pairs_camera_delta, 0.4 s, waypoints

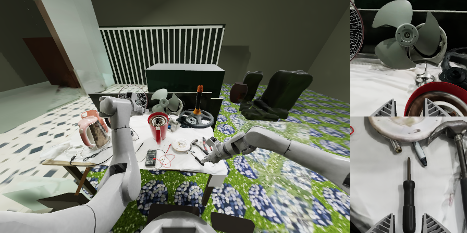R 198 296 735, -29 54 79, 80 -32 51, 32. L -216 -39 775, 18 1 98, 98 1 -18, 32. Base. Camera 711, 0 -84 -54

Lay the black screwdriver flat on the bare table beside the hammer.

R: position x=-1 y=-1 z=+0 rotation rx=+0.1 ry=+0.0 rz=+0.1 grip=+1 | L: position x=-2 y=+1 z=-1 rotation rx=-0.1 ry=-0.1 rz=+0.0 grip=+2 | base forward=+0 left=+0 turn_left=+0.0
